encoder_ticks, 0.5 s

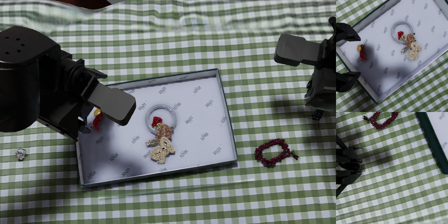R joints -70 -53 101 -94 -29 51 41, 447 -309 68, 2 4 -100, 95 -30 1, 16. L joints -83 45 -116 -103 11 22 -55, 416 165 97, -7 -13 -99, -85 53 -1, 63. Camera 158 27 904, 30 -2 -95, -6 -100 0
1250,1447,3193,979,1714,2632,2519,16,1101,2558,724,880,2171,2296,1418,63

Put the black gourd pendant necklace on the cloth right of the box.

1297,1540,3200,1081,1719,2630,2499,0,1100,2445,706,843,2118,2317,1406,64
